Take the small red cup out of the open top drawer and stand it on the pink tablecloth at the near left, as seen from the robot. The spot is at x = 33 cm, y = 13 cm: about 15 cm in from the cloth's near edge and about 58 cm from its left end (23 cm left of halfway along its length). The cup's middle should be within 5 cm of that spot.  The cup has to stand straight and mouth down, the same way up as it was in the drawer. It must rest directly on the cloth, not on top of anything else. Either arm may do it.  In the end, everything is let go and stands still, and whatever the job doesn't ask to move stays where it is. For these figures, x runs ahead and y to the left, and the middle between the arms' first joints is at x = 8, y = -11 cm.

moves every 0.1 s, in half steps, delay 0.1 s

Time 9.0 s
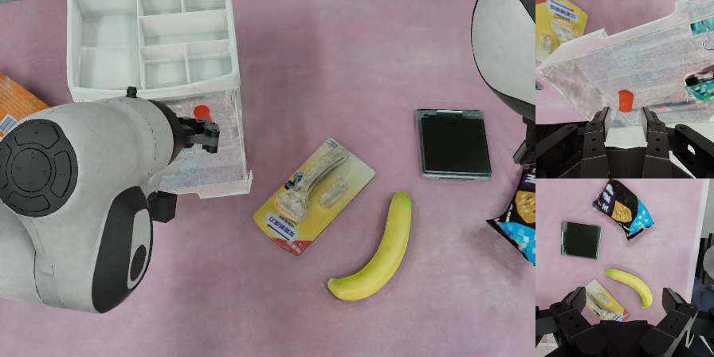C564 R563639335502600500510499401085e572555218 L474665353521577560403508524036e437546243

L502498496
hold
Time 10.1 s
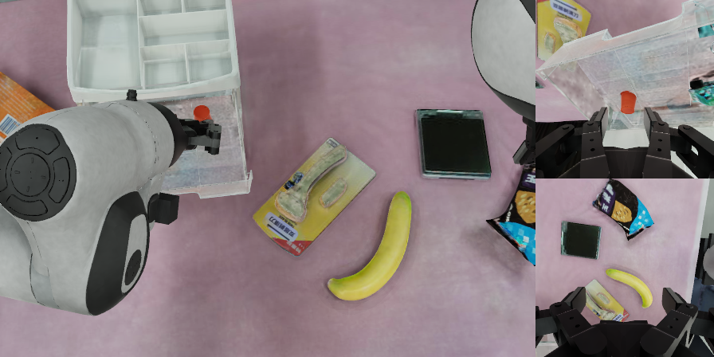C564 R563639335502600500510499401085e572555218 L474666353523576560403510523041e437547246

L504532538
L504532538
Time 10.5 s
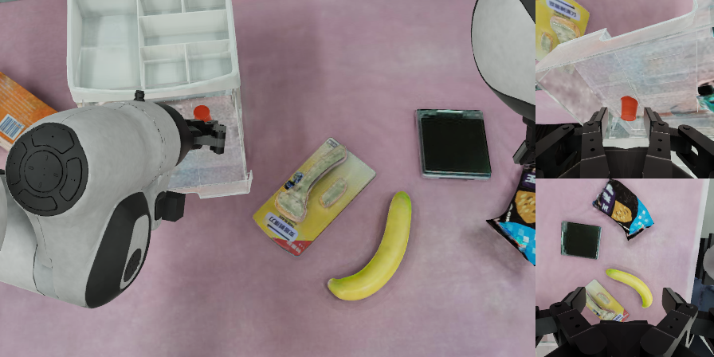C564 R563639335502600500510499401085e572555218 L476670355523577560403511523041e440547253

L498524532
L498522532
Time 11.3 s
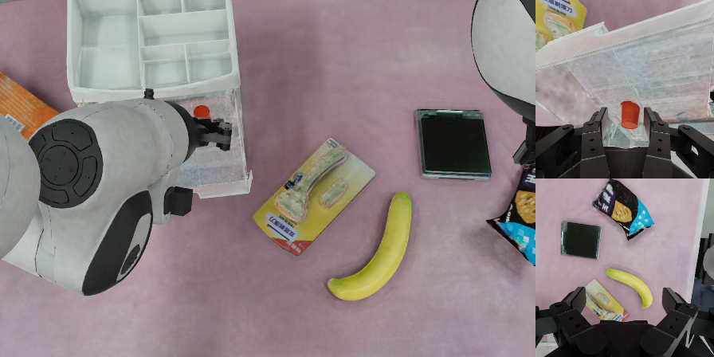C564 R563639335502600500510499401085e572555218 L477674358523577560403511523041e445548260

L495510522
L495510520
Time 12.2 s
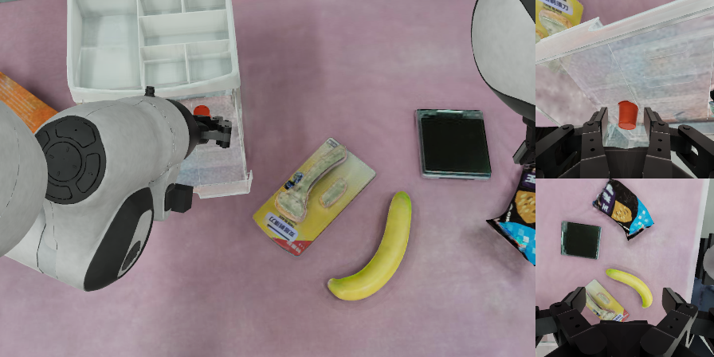C564 R563639335502600500510499401085e572555218 L476674360522577560403510523041e446549262

L500504508
L500502504
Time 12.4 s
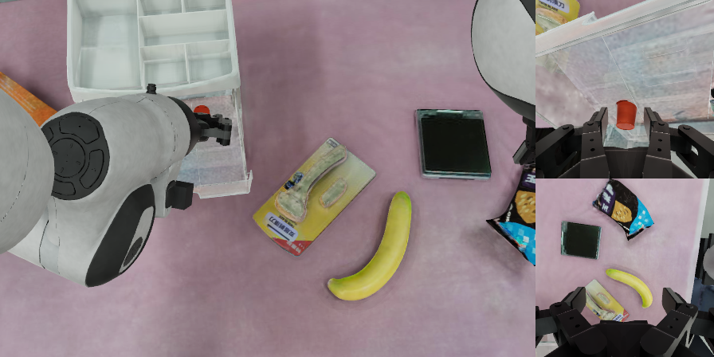C564 R563639335502600500510499401085e572555218 L476675361521577560403509523041e447549263

hold
hold
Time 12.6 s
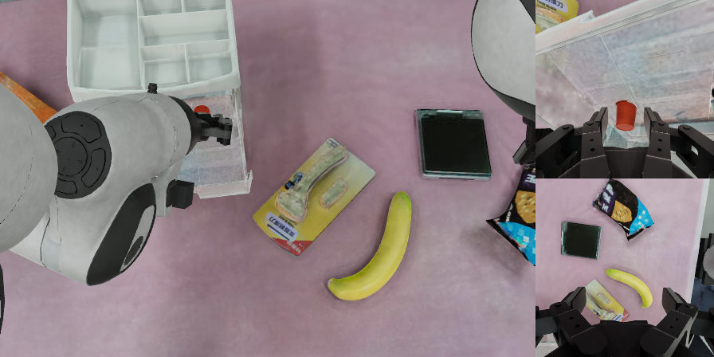C564 R563639335502600500510499401085e572555218 L476675361521577560403509523041e448549264

hold
L498500500500500500460
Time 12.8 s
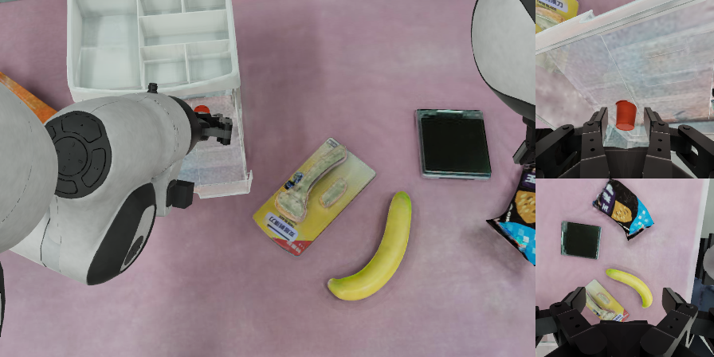C564 R563639335502600500510499401085e572555218 L476675361521577560403509523041e448549264

L500500500500500500460
L500500500500500500462
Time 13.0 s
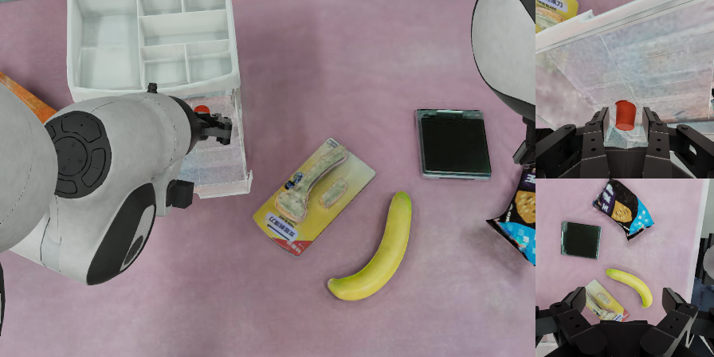C564 R563639335502600500510499401085e572555218 L476675361521577560403509523033e448549264

L500500500500500500471
L500500500500500500478
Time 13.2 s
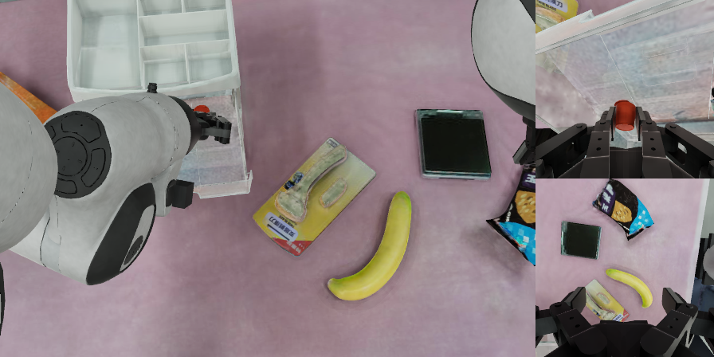C564 R563639335502600500510499401085e572555218 L476675361521577560403509523022e448549264

L500500500500500500478
L500500500500500500478
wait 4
L496488492
L493478484
L489466477
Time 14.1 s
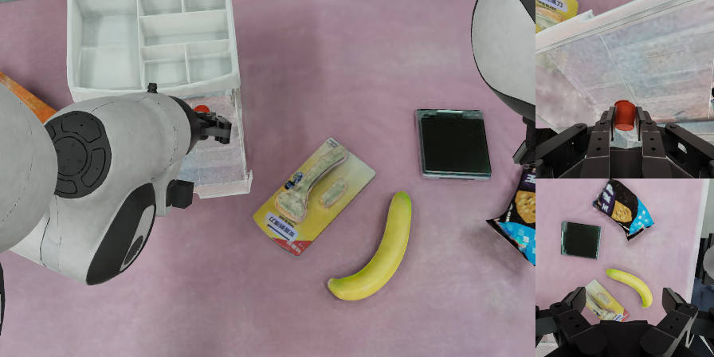C564 R563639335502600500510499401085e572555218 L476675362521577560403509523022e448549263

L488458467
L489454457
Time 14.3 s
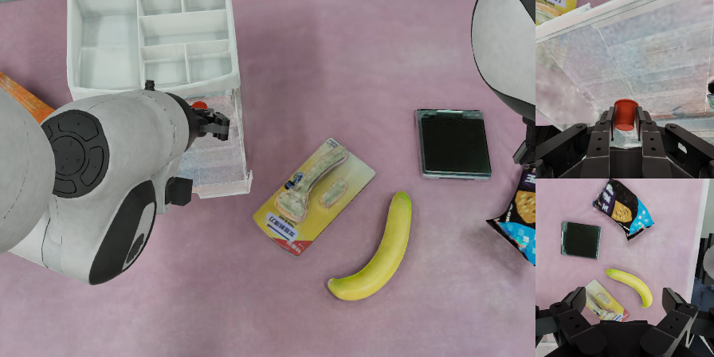C564 R563639335502600500510499401085e572555218 L476673362521576561403509522022e447549262

L487452451
L483450451
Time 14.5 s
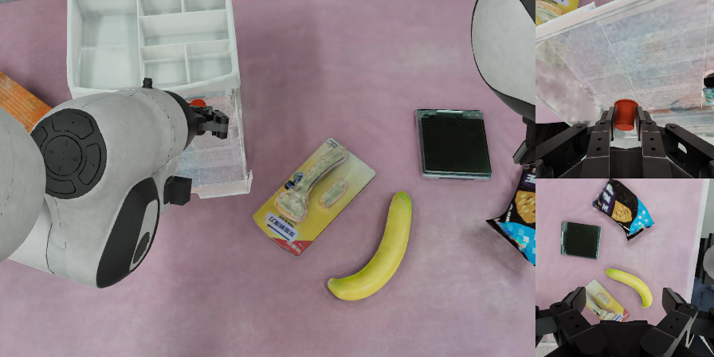C564 R563639335502600500510499401085e572555218 L476671361520576561403509522022e444548258

L477448453
L477448455
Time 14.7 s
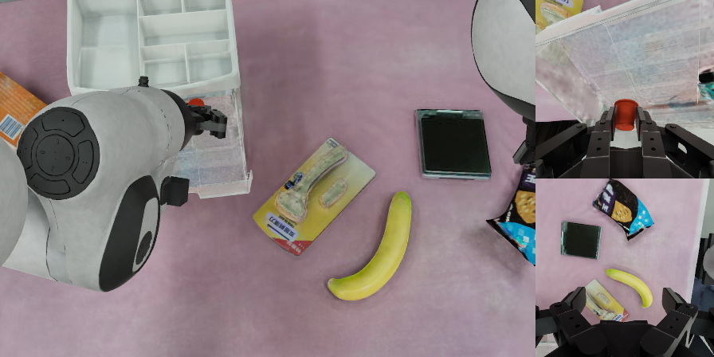C564 R563639335502600500510499401085e572555218 L475668359521576561403509521022e441547253

L475448456
L477450457
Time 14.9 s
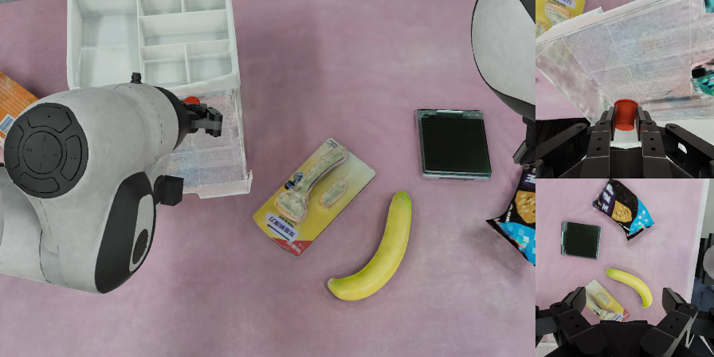C564 R563639335502600500510499401085e572555218 L474665358521576561403509521022e439547248

L476450459
L480464463
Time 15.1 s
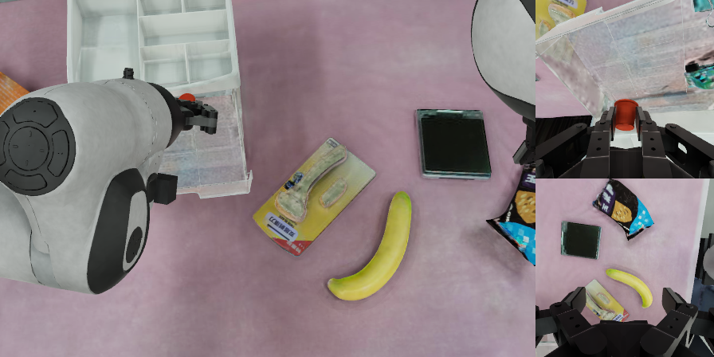C564 R563639335502600500510499401085e572555218 L473661357521576561403510522022e436547242

L484476467
L486490471
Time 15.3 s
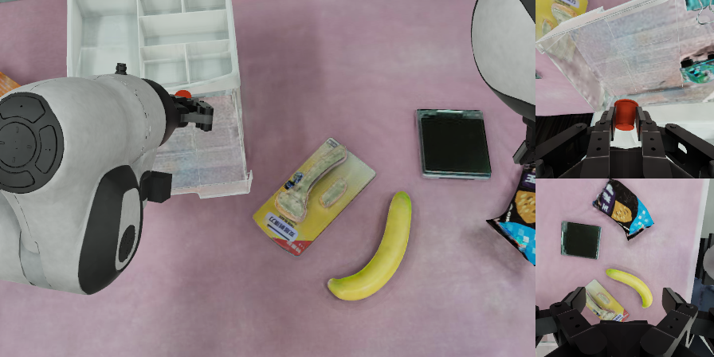C564 R563639335502600500510499401085e572555218 L472658356521576561403510522022e435547238

L490498473
L489500475
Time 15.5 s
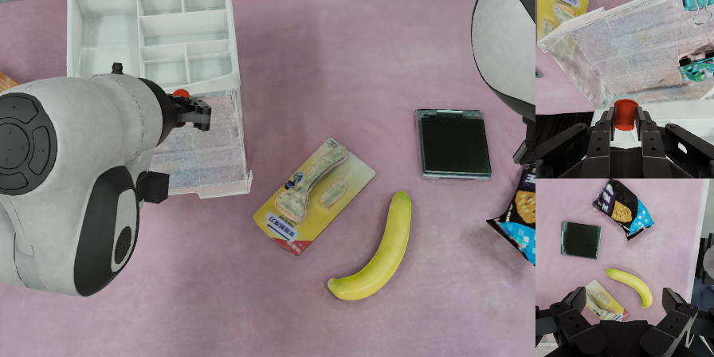C564 R563639335502600500510499401085e572555218 L472657355522576561403510522022e434547236

L489500477
L489498479
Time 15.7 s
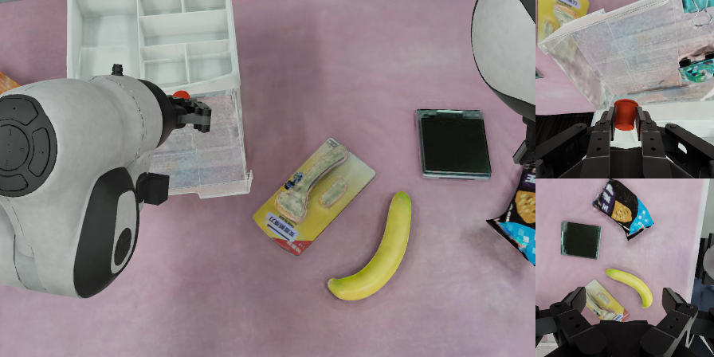C564 R563639335502600500510499401085e572555218 L472658355522576561403510522022e434547236

L489498479
L489498479
L489498479
L489498479
L491496481
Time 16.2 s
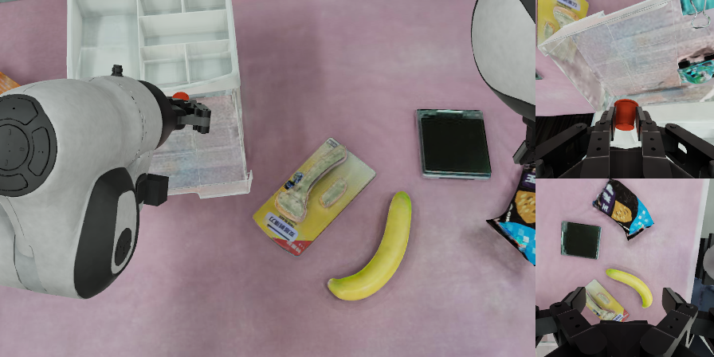C564 R563639335502600500510499401085e572555218 L472658354521577561403510522022e434547235

L493496486
L496496492
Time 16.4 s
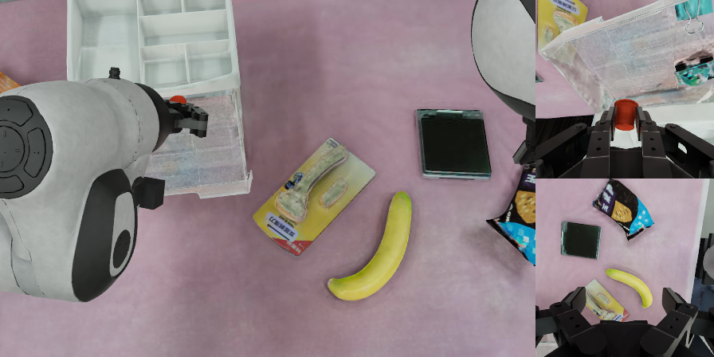C564 R563639335502600500510499401085e572555218 L471658353521577560403509523022e434547233

L498500496
hold
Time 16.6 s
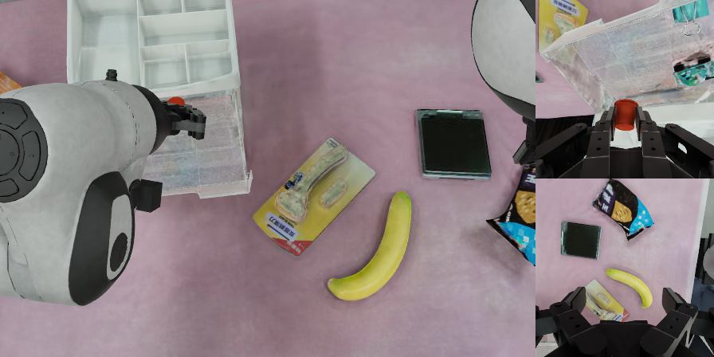C564 R563639335502600500510499401085e572555218 L471657352521577560403509523022e433548232

hold
hold
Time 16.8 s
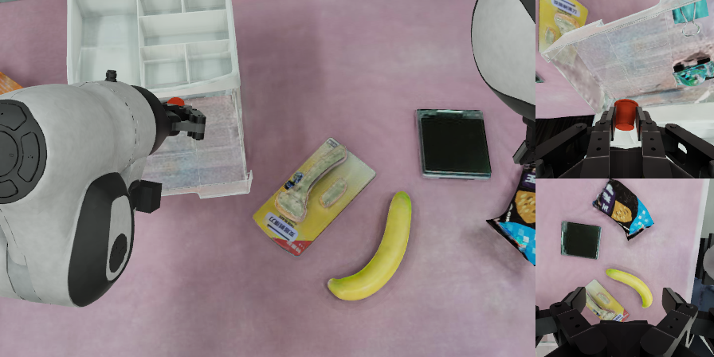C564 R563639335502600500510499401085e572555218 L471657352521577560403509523022e433548231

hold
L500500500500484500490
L498500500500466500490
L496502496500450500490
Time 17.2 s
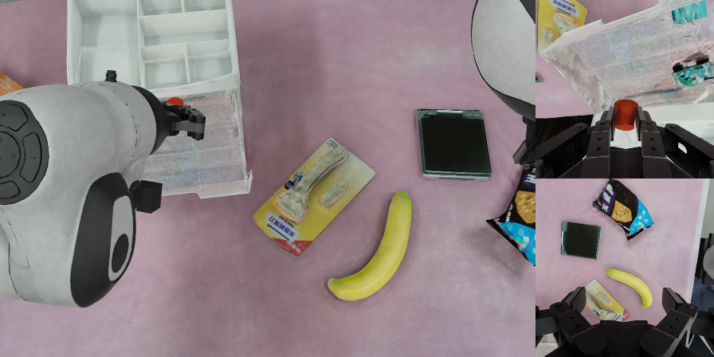C564 R563639335502600500510499401085e572555218 L470657352519577561402508520022e436548231

L494504492500442500490e649514451
L491506487500436498490e656528437
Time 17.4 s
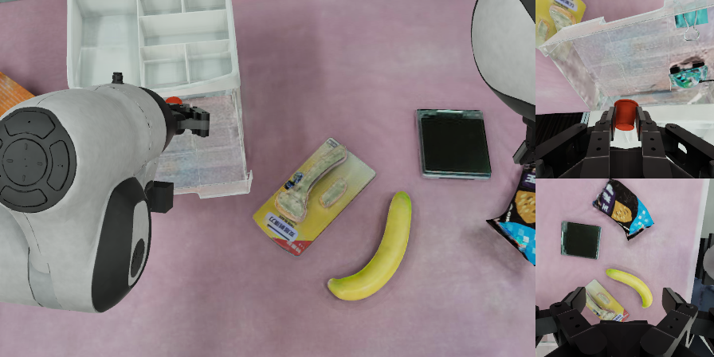C564 R563639335502600500510499401085e572555218 L470657352513577563401507511022e444548228

L485502483500432498490e655544421
L481496477500430498490e650562403
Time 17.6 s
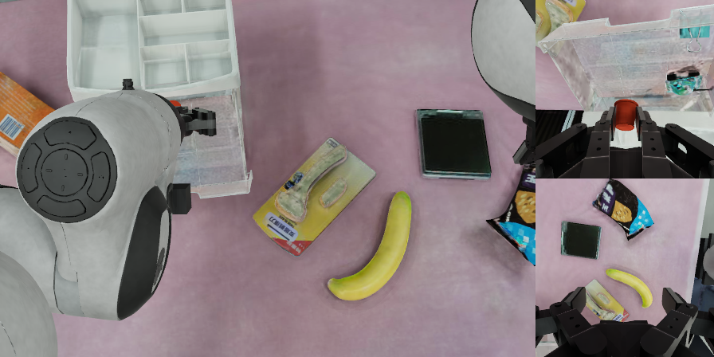C564 R563639335502600500510499401085e572555218 L470658351504577563400507498022e454549225

L479490475502432498490
L480482473504434498490
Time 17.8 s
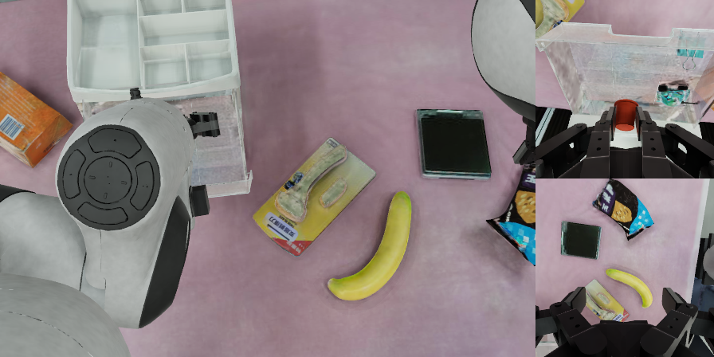C564 R563639335502600500510499401085e572555218 L468660348494579561402507481022e464552219

L480476471506436500490
L480474469508438500490
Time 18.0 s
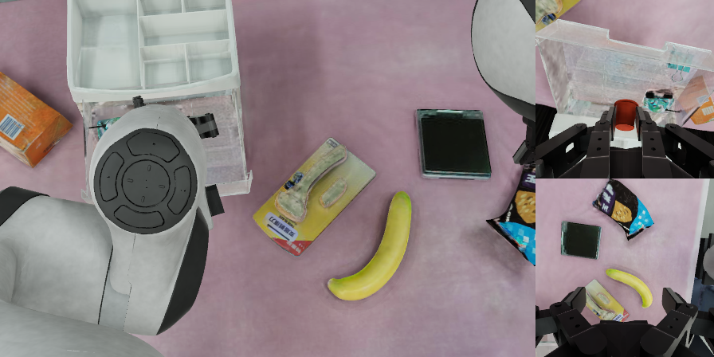C564 R563639335502600500510499401085e572555218 L465660346484579559406506465022e472558212

L482474467508438500490
L482474463510440501490
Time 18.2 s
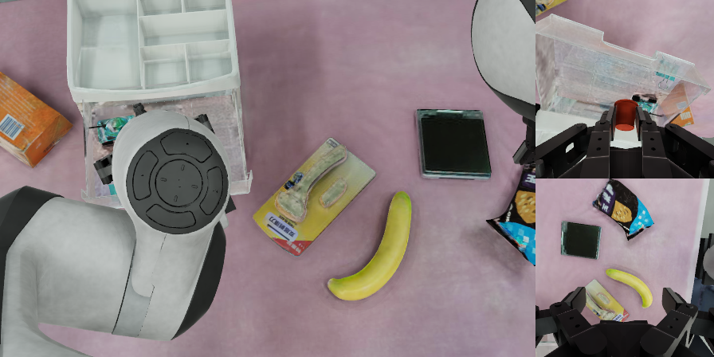C564 R563639335502600500510499401085e572555218 L463660342474579555413505451022e479564205

L482474459510440501490e559608417
L481476455510440499490e549606425
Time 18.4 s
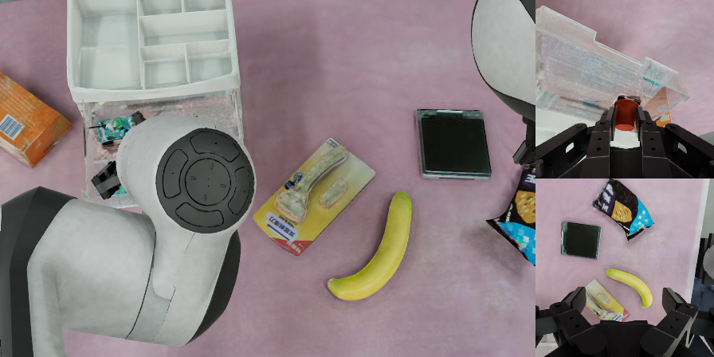C564 R563639335502600500510499401085e572555218 L460660339465579550421505439022e483571199

L481476451510440501490
L479476447510440501490
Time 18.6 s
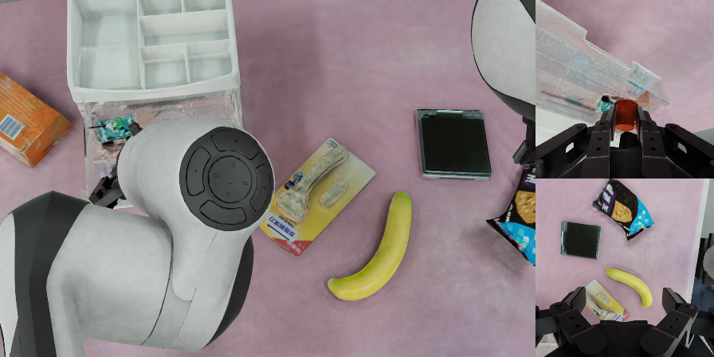C564 R563639335502600500510499401085e572555218 L457660334458579545431504427022e487578194

L479478445510442501490
L478484441510442501490
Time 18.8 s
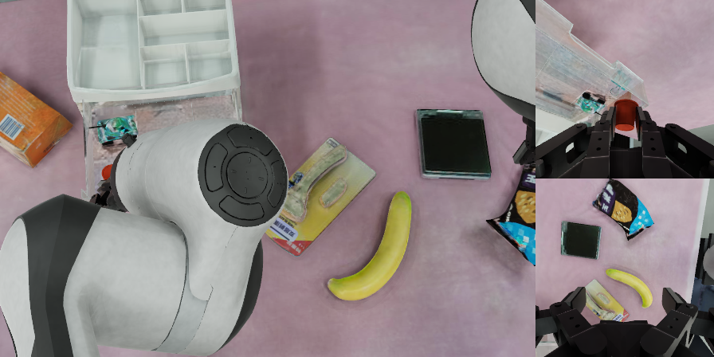C564 R563639335502600500510499401085e572555218 L453659329451579538443504418022e489585190

L476490436510442501490
L474500434508444500490
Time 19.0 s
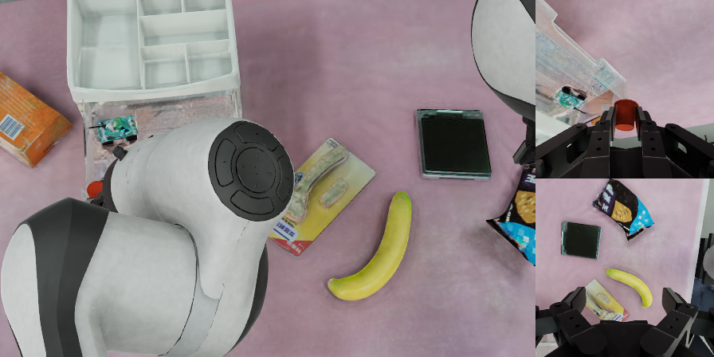C564 R563639335502600500510499401085e572555218 L450659323446578530456504410022e490590187

L474510432508444502490
L487506455508460502490
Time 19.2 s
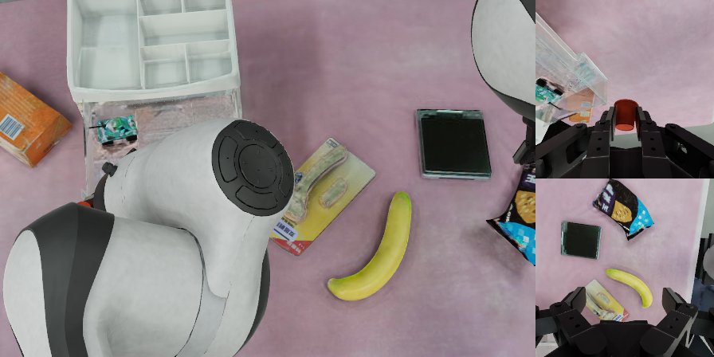C564 R563639335502600500510499401085e572555218 L447660317442578522470504405022e491594186

L488524463508462502490
L488542465508460500490
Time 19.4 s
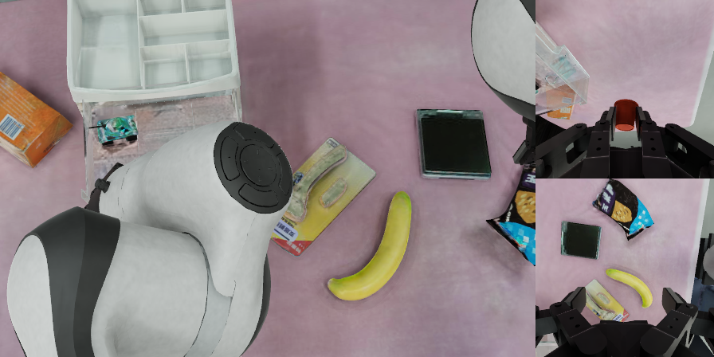C564 R563639335502600500510499401085e572555218 L444662313439577515481504402022e492596185

L494544472506466500490e523508515
L499558480506464500490e534496534
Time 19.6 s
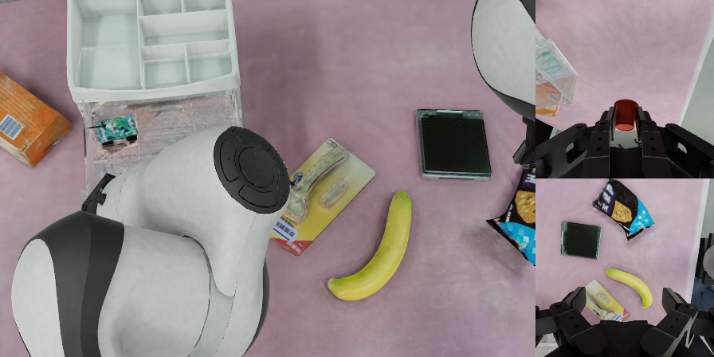C564 R563639335502600500510499401085e572555218 L442665309437577510491505401022e494598186

L505572486506462500490
L510570493504466498490
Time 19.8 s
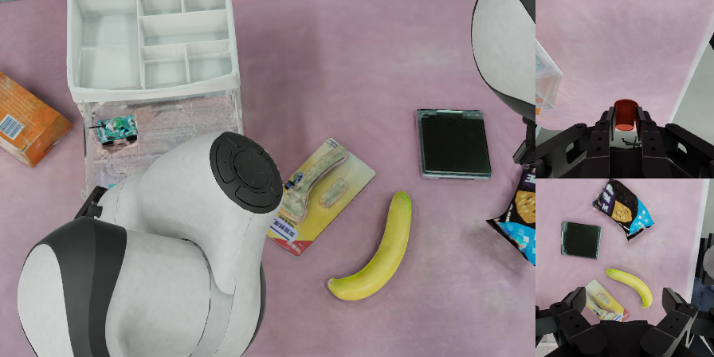C564 R563639335502600500510499401085e572555218 L440669307436576504500506400022e496599187

L520580497502478496490
L530590504502488494490
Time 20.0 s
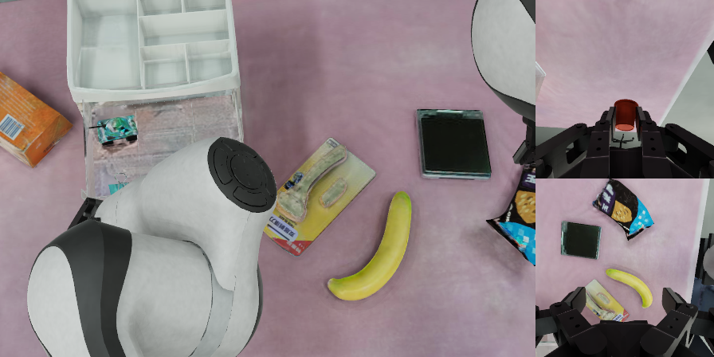C564 R563639335502600500510499401085e572555218 L438674305434575499509506401022e500599191

L533590510504496494490
L535598512504500494490
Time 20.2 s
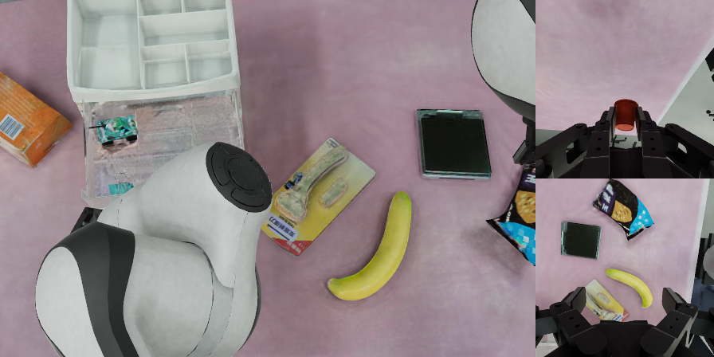C564 R563639335502600500510499401085e572555218 L437679304434575496513506401022e503598194

L537602514504502494490e524460564
L537600514504502492490e528466568
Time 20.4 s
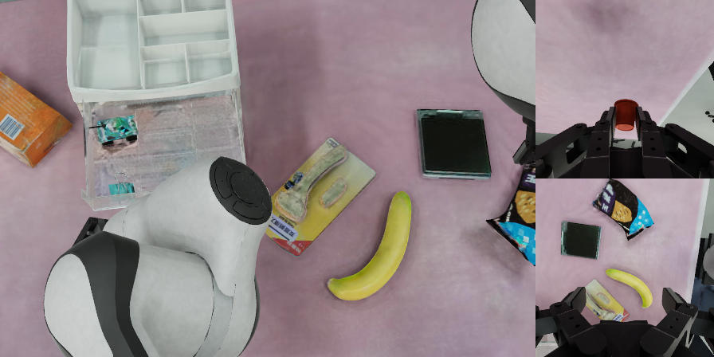C564 R563639335502600500510499401085e572555218 L437686304434575496513506401022e505597198

L539576514504502492490
L539566516504502492490
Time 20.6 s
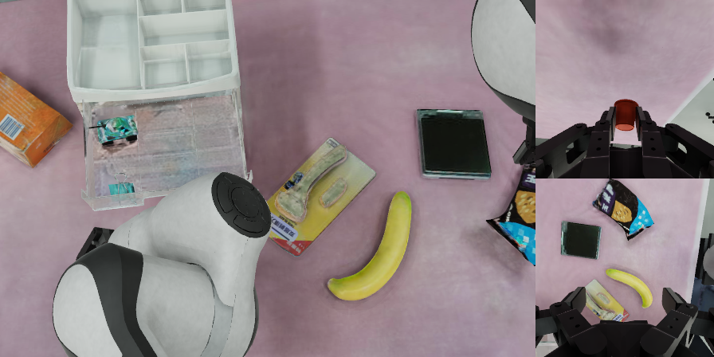C564 R563639335502600500510499401085e572555218 L436692303433574495514506401022e507597201

L543560519504504492490
L543558517505504490490
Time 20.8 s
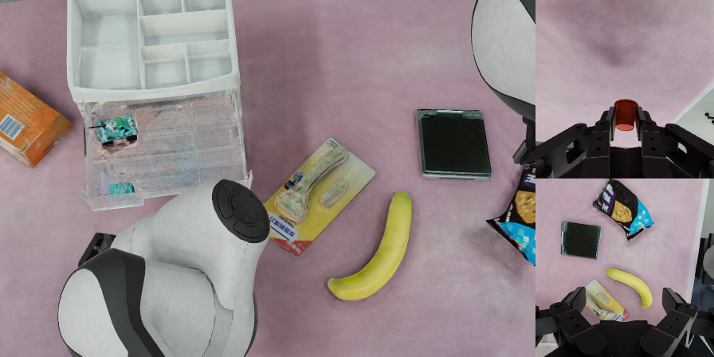C564 R563639335502600500510499401085e572555218 L436696303433574495514505401022e509597204

L543554517505504490490
L543548517507504490490e508490527
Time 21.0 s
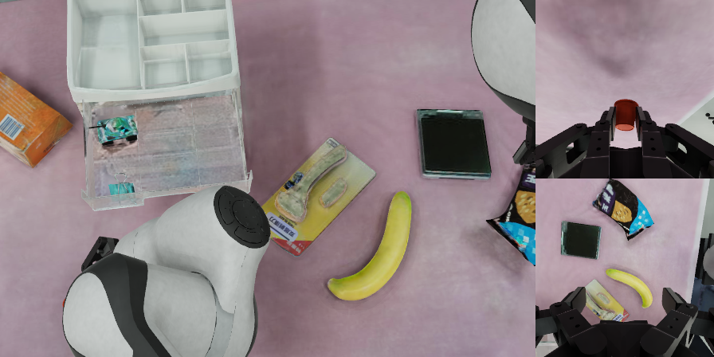C564 R563639335502600500510499401085e572555218 L436699303433574495514505401022e511598207

L545540517507504490490e507492520
L545536517506504492490
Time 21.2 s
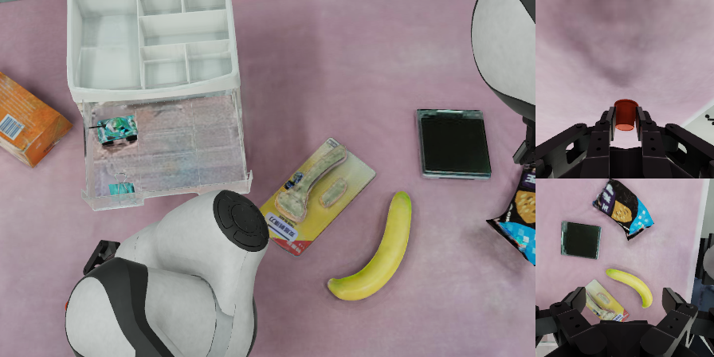C564 R563639335502600500510499401085e572555218 L436702303434575494514505401022e512598209

L541530520506506492490
L539530522506506494490
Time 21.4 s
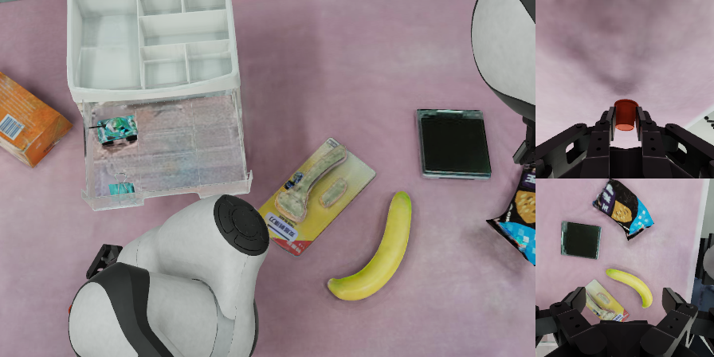C564 R563639335502600500510499401085e572555218 L437704303434575494514505401022e513598210

L539530522506504494490
L539524522504504494490
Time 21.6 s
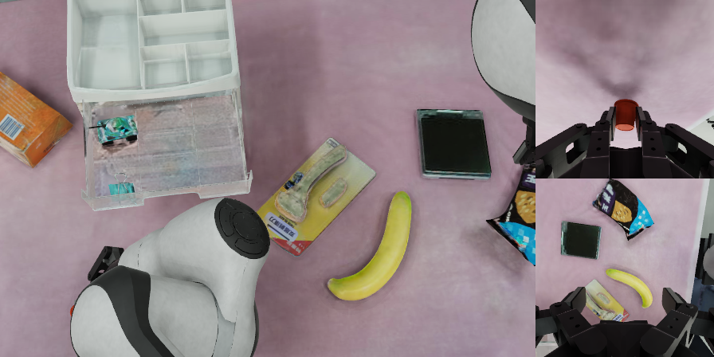C564 R563639335502600500510499401085e572555218 L437706303434575494514505401022e513599211

L539518522506504492490
L539512524506506492490e498494502
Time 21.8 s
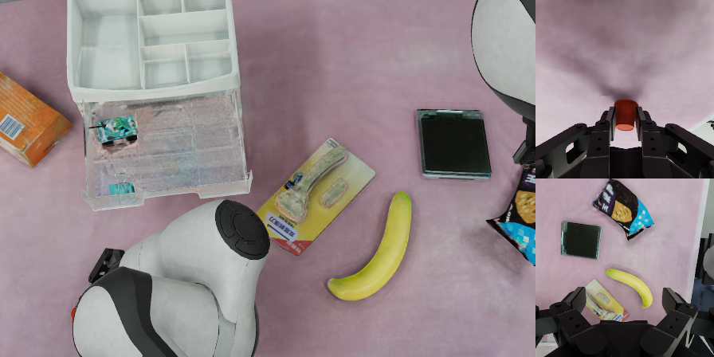C564 R563639335502600500510499401085e572555218 L437707303434575494515505401022e514599212

L539510522506506492490e496494498
L539508522506508494490
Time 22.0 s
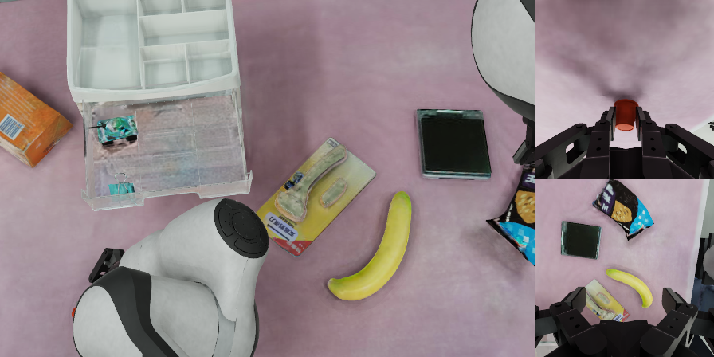C564 R563639335502600500510499401085e572555218 L437707303435575494516505401022e514599212

L537506522506508494490
L537506522504508496490
